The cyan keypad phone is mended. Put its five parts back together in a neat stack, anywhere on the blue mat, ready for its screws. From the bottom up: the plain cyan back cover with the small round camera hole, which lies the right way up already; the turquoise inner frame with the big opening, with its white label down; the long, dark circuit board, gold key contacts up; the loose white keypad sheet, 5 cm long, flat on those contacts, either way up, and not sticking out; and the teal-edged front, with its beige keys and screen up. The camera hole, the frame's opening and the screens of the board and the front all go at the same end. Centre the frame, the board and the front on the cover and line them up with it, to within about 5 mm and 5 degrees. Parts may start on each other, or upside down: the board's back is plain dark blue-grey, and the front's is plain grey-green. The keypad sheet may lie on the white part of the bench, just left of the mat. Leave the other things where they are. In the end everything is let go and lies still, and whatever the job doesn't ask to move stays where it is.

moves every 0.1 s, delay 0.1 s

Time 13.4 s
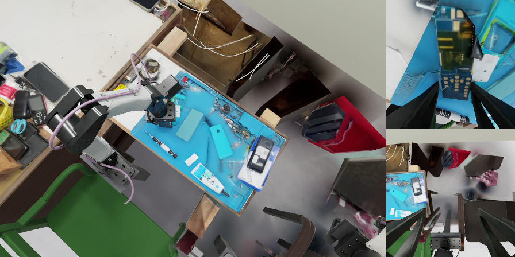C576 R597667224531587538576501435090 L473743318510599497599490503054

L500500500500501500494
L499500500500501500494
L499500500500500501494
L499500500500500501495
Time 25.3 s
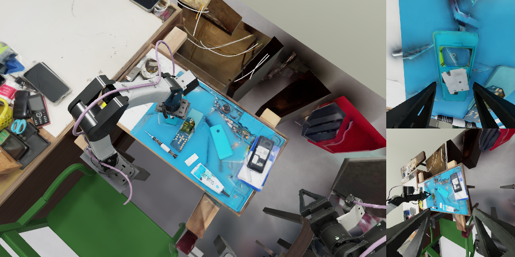C576 R576676244487575565557559443074 L481743324499600500595501470063

L500501500500500500494
L500501499500500500494
L500500499500500500494
L500500499500500500494
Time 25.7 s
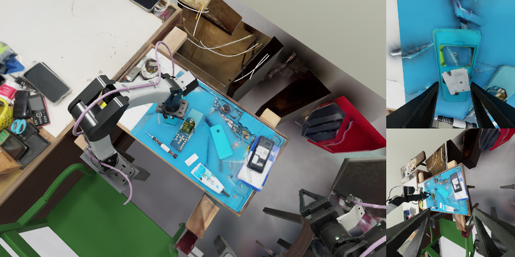C576 R576676244487575565557559443074 L481743324499600500595501470055

L500500499500500500494
L500500499500500500494
L500500499500500500495
L500500499500500500495
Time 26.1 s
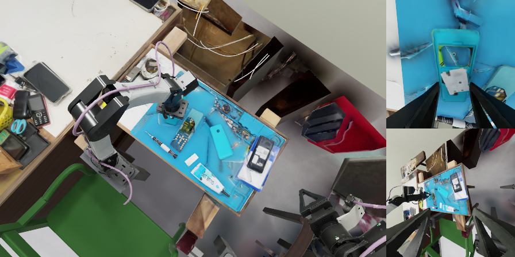C576 R576676244487575565557559443074 L481743324500600499595500470052

L500500499500500500507
hold
hold
hold
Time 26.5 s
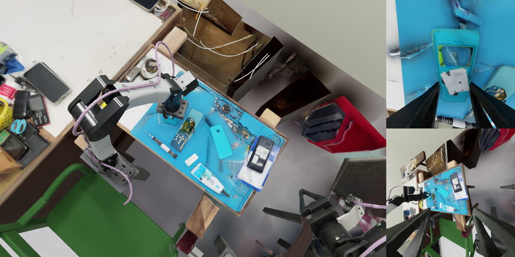C576 R576676244487575565557559443074 L481743324500600499595500470052

R495502506502500504500 L499493500
R489504511504499508500 L499485500
R480508519507498515500 L501471498499500499500
R473511523509498521500 L504456496
R478507519507499518500 L508459499500500497500
